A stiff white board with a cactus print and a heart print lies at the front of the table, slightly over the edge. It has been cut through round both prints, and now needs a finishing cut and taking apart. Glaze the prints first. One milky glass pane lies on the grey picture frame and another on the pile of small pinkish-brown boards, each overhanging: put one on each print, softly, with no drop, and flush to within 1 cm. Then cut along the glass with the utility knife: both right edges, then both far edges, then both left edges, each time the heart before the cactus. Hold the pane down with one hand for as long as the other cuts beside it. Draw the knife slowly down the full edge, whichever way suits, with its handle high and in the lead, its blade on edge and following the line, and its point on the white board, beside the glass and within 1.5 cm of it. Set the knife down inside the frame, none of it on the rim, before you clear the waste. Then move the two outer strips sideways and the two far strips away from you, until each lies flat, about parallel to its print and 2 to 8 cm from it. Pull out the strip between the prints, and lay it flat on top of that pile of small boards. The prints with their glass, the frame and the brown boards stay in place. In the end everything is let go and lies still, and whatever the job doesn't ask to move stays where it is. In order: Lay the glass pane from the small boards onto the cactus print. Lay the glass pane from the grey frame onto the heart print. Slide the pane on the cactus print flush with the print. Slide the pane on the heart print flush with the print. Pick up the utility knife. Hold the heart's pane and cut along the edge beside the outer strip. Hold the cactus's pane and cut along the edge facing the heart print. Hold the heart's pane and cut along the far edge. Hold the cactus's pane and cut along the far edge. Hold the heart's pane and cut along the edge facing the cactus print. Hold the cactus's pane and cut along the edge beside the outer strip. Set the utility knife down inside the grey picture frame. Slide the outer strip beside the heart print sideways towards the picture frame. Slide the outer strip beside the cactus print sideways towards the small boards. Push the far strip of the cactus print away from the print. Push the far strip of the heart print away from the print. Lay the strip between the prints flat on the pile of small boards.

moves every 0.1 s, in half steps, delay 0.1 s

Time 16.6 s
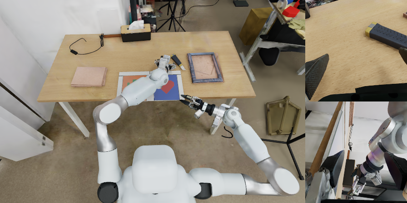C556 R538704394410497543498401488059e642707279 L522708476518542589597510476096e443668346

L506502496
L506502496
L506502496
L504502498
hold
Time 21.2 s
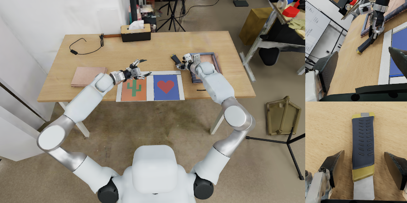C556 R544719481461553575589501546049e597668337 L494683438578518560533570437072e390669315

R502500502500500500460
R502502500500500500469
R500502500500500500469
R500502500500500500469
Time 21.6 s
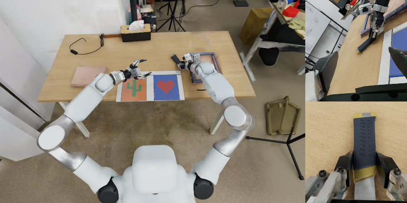C556 R544719481461553575589500546032e597667337 L494683438578518560533570437072e390669315

R500482494
R501464488
R494430472510492497490
R489408455519484491490
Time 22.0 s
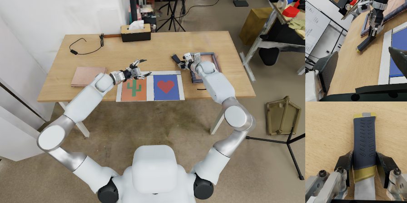C556 R544715479461553575588499547032e598666335 L494683438578518560533570437072e390669315

R476422437537472478490e532466432
R462442424552460469490e544478426
R455472413552454465490 L500500500508504504500
R456472419554456463490 L500498500516508509500
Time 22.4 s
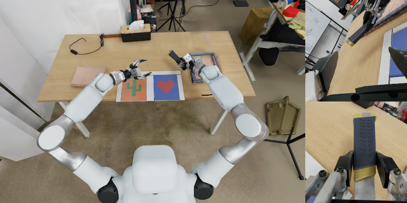C556 R539700467451537579573467560032e605661323 L494683438578518560532571437072e390669315

R460466430554456463490 L500498500525512515500
R461462440554454465490 L500500500533516522500
R469464450554456467490 L502500500537516524500
R472464456556458467490 L500498502537516522500
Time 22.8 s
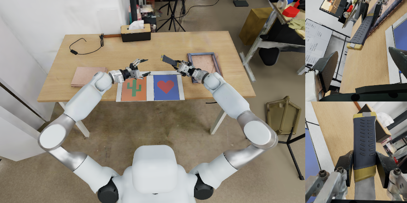C556 R530693453433522571537427557032e610662316 L494682438582516555516586452072e391669316

R476462463556462471490 L502498500535516520500
R480462469554464475490e525536515 L500498502533514520500
R487474479537476484490e531544516 L502500502523510513500
R493472490524486495490 L502500502514506507500e493516510
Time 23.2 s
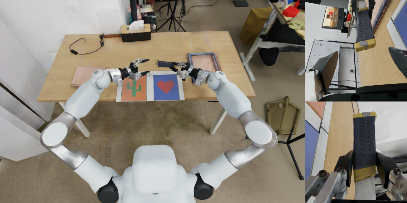C556 R524687445418513556504404528032e613665317 L494680438585514550498597476072e392669318

R492478492512492499490 L502504500506502504500e492516508
R498490500e508510502
R500494502e508510500
R500494500
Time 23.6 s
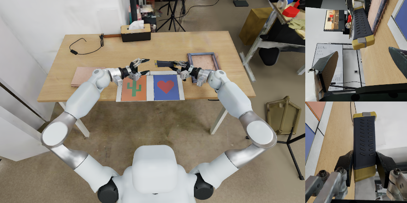C556 R523685444416511553502403523032e615668319 L495681438585514550496598479072e391671319

R502492500
R502492500
R502494500
R500496500
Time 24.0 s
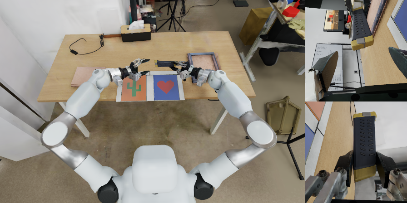C556 R523685444416511553502403523032e616669319 L495681438586515550496598478072e392671319

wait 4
L512502507
L523504515498498500500
L541508524498498498495
L550510531498498498495
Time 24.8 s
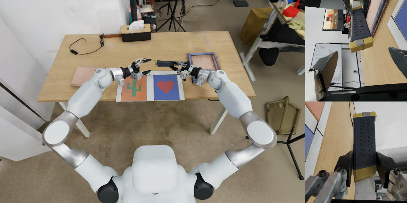C556 R523684444416511553502403523032e616669319 L499681440585515550496597478071e394670322

L546512529e526510538
L537506524e520514533
L521504517
L515504511
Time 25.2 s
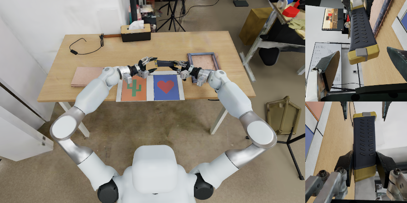C556 R523684444416511553502403523032e616669319 L507683445585515551496597477068e398671327

L506500506500500500460
L502500504500500500460
L500500502500500498460
L502502502500500498460
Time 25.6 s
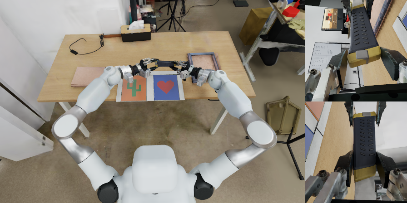C556 R523684444416511553502403523032e616669319 L508683446585515551496597477045e400671328

L502502502500500500460
L500500500500500500460
L500500500
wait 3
R500498500500500502525
R500498500500500502525
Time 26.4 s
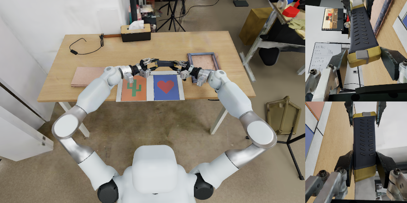C556 R523684444416511554502403523033e616669319 L508683446585515551497597477045e400671328

R500502498500500500521
R500508500500500498507
R500506500
R500504500
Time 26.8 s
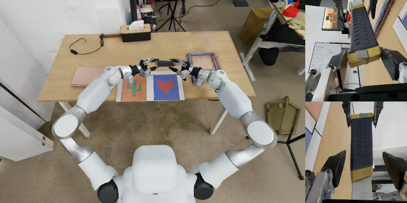C556 R523683444416510553503403522055e616669318 L508684446585515551497597477045e400671328

R500504500
hold
R519500489
R537498478
R561492457510498495500e557544453 L504500498516502509490
R572488440519496487500e570562440 L506498496529502518490
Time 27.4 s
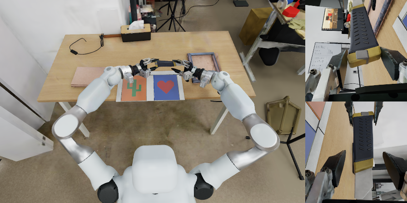C556 R529684441416510554501402521056e620671315 L508684446585515551495598479045e400671328

R535484448544492474500 L513494487548506531490
R488486461568488460500 L515490483564508542490
R466494464573484454500 L517492481566508546490
R474494470571484454500 L517494483566508546490e503482484
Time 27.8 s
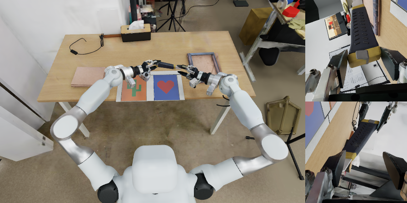C556 R534683432416511553477404484056e628680308 L509683444583516554470594518045e401667325

R479496479569484454500 L517492481566510546490e503482484
R483496485567482452500 L517492481564510546490
R488496493565480448500 L515492481563510548490
R494492502565480448500 L517496477563512550490
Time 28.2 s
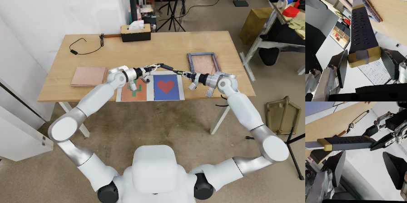C556 R530683427414517548452439437056e629681308 L512682441580518557444558559045e402662322

R496492506563478449500 L515498475561514552490
R498494506561476449500e471460512 L518498473561516554490
R498494506563472447500e467456514 L516496471561518554490
R500494506563470447500 L516500469559518553490
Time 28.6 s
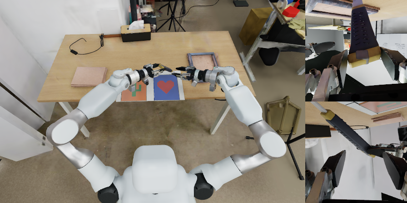C556 R528683427415529543454496411056e625676312 L515682436578523558440501580045e407655317

R502496508561468451500 L514502469557520555490
R502496508561466451500 L516502467557522555490
R502496508559466455505 L514498473555522551490
R498496508554466459505 L512500473551522549490
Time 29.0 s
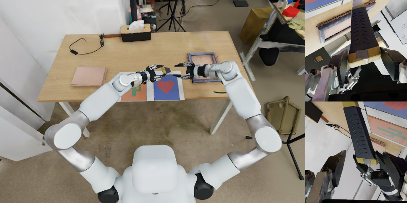C556 R528684428417541538486550415056e619670315 L519683430576530557464445576045e413648310

R500496506538474472500 L507500480536516534490
R498496504523484483500 L505496488523510519490
R502496504510494493500 L500500496510504509490
R498496502 L502498498
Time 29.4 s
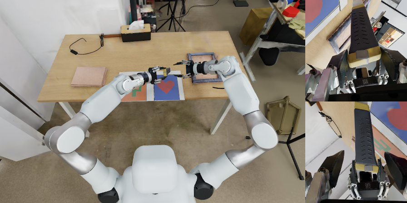C556 R528684428419547535510570429060e616668317 L520684426575533557486424563045e417644306

hold
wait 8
R490508503
R478516507
R461528512502500500500
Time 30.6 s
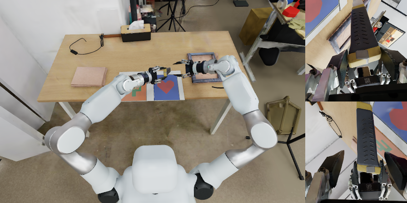C556 R526684429419547536510570430060e614667319 L520684426575533557487423563045e417644306

R453534513
R457534510
R463526510
R475516509
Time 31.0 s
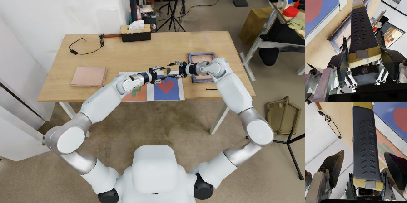C556 R518690432419547536510571430060e612667321 L520684426575533557487423563045e417644306

R484512505
R494506504500500502460
R498504500500500500460
R500500498500500500460
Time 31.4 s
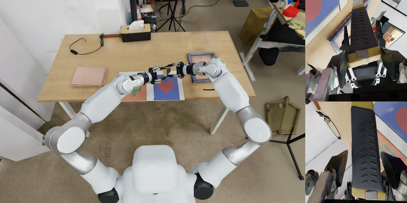C556 R516691433419547536510571430038e611667323 L520684426575533557487423563045e417644306

R500498498500500500464
R500500498500500500464
R500500498500500500464
hold
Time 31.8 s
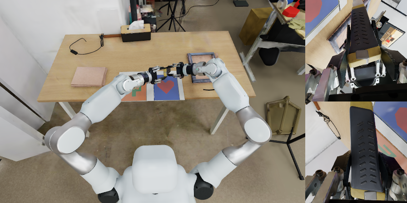C556 R516691433419547536510571430038e611667323 L520684426575533557487423563045e417644306

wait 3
L500500502500500500520
L500500502500500500520
L498500502500500500518
L500504500500500500506
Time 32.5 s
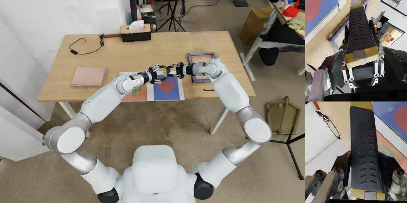C556 R516692433419547536510571430038e611667323 L520683426575533557487423563063e417644306

hold
hold
hold
L485494487
L469488476
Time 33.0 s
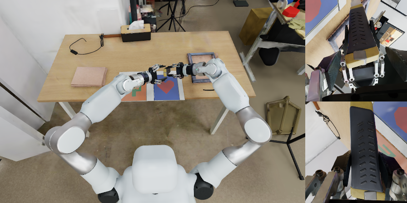C556 R516692433419547536510571430038e611667323 L520683426575533557487423563064e416644305

R514500501498498506490 L460500462487490485488
R528504502493496510490 L461522450474480468488
R550510505489492517490 L481560447460476456472
R562512506485488521490 L501582450451472447478
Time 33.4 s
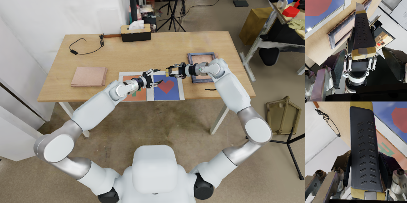C556 R519692432416544532509569428038e613670324 L512684419575528561468435569051e408646299

R574504508485490525490 L508596436445470447467
R572494508488490527490 L504596424445470449477
R560500505493492524490 L504590432454476459479
R548514505493496520490 L505586446464482466489
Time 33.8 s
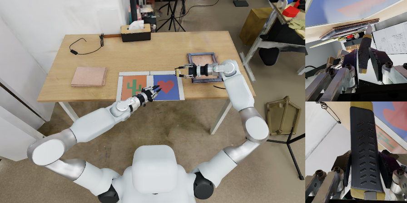C556 R532692432407530520504563422038e617679328 L511701409569523568434483573014e398653298

R524524501495498510490 L503564476479490481490
R508530502 L502550496492498496500
R498528500e510524505 L499532514
R498532500e512528503 L497534516
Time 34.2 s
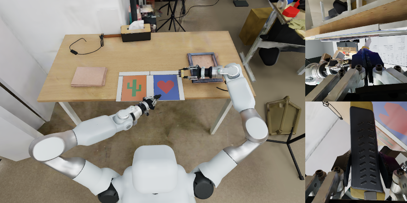C556 R537696432405525518501562421038e619684329 L512712405568524570428500570000e396656302

R496520500 L497524512
R494510498 L497514510
R496504498 L500506504
L498504502
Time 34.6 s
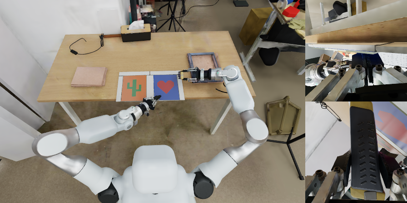C556 R537700432405525518501561421038e621687329 L512716407568524570428500570000e397657305

L498504502
L498504502
L498504500
L498504500
L498504502
L498504500
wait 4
R500504498
R500508496
R500508494
R501510486e517518489
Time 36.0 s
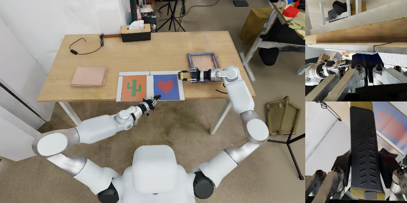C556 R537700432405524518501562421038e622688328 L512716407568523570428500569000e397657305

R499514478e521520483
R498510470
R496510464
R496510462
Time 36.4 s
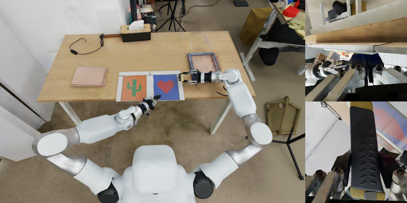C556 R537700427405524519500562422038e626691324 L512716407568523570428500569000e397657305

R498510462
R498510462
R498510462
R498508462e522518471
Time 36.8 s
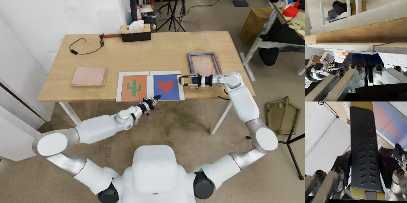C556 R537700420405524519500562422038e629692318 L512716407568523570428500569000e397657305

R498508462e522520471
R496508462
R496508462
R496506462
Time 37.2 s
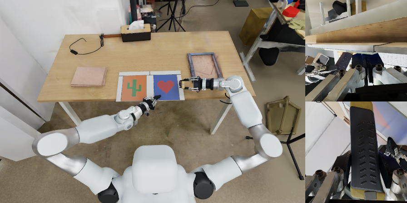C556 R538700413405524519500562422038e633695313 L512716407568523570428500569000e397657305

R496506462
R496504462
R498504462
R498506462
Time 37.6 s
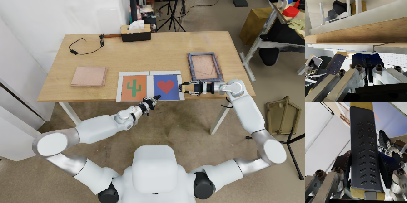C556 R537700406405524518501562421038e636698307 L512716407568523570428500569000e397657305

R498508464
R498508464
R498506462
R498506462
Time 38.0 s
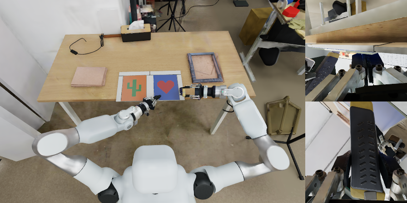C556 R538700400405524519500562421038e638701302 L512716407568523570428500569000e397657305

R496506462
R496504462
R496504460
R498504462
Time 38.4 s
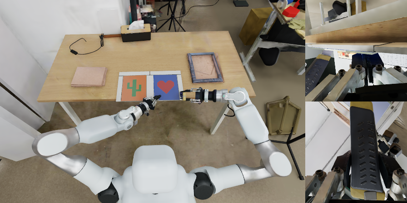C556 R537700394405524519500562421038e640705298 L512716407568523570428500569000e397657305

R498508462
R498508462
R496510466
R495510474
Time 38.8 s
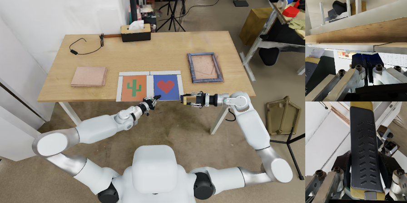C556 R538700387405524519500562421038e642709293 L512716407568523570428500569000e397657305

R497508478
R499508480
R499506480
R497506480
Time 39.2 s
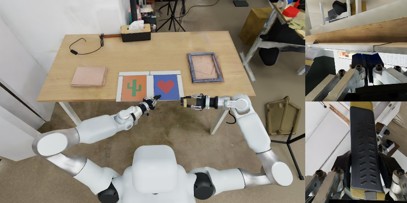C556 R538700383405524519500562422038e642712290 L512716407568523570428500569000e397657305

R497506484
R499506486
R499506486
R499506490
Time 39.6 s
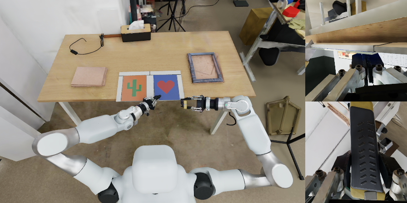C556 R537700381405524519500562421038e642713289 L512716407568523570428500569000e397657305

R498508494
R500506498
R500508498
R500510498
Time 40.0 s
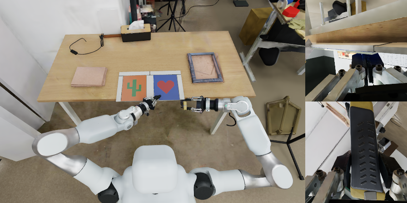C556 R537701380405525518501562421038e643714289 L512716407568523570428500569000e397657305

R500512500
R500500500
R500500500500500500490
hold
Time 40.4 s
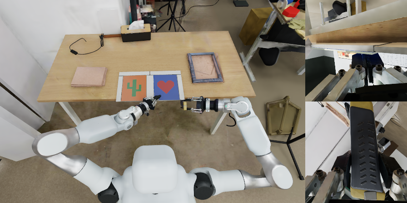C556 R537701380405524518501562421038e643714288 L512716407568523570428500569000e397657305

hold
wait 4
R500482500
R500464500
R481446519 L500492500
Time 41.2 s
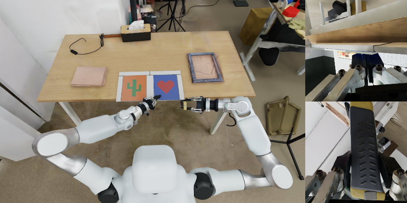C556 R537700379405524518501561421038e642713289 L512716407568523570428500569000e396657305

R462440538 L500480500
R436462562 L470472500500496500500
R423486580 L442466499502490498500
R417504583 L420472499502486498500
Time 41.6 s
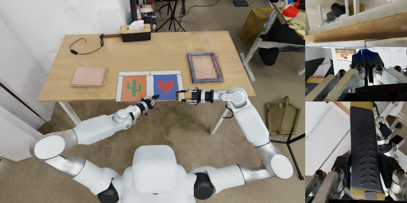C556 R525690391405524518501562422038e638700301 L505714407564525572425500566000e393658300

R417502583498500502490 L414484495502488498500
R417500585 L408488497502486498500
R417502585 L408488497502486498500
R417498585 L410486497502486498500
